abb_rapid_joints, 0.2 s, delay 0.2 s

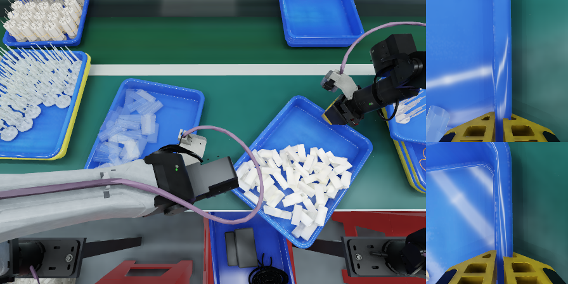R joints 4 107 63 -38 -25 -41, 342 -308 31, 10 43 -90, 73 -64 -23, 4. L joints -71 115 75 -47 -26 -55, 188 76 31, 43 10 -90, -21 -96 -21, 4. Camera 57 1 565, 36 0 -93, 0 -100 0
T_ROB_R: MoveAbsJ [3.9,107.1,63.4,-38.1,-25.1,-40.6], vmax, fine, tool0;
T_ROB_R: g_MoveTo 3.7;
T_ROB_L: MoveAbsJ [-70.8,115.3,74.7,-46.8,-25.9,-55.5], vmax, fine, tool0;
T_ROB_L: g_MoveTo 3.9;

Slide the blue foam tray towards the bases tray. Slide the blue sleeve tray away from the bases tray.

T_ROB_R: MoveAbsJ [5.1,103.8,62.2,-38.2,-23.3,-37.6], vmax, fine, tool0;
T_ROB_R: g_MoveTo 0.0;
T_ROB_L: MoveAbsJ [-70.4,113.1,74.8,-45.7,-25.3,-51.9], vmax, fine, tool0;
T_ROB_L: g_MoveTo 0.0;
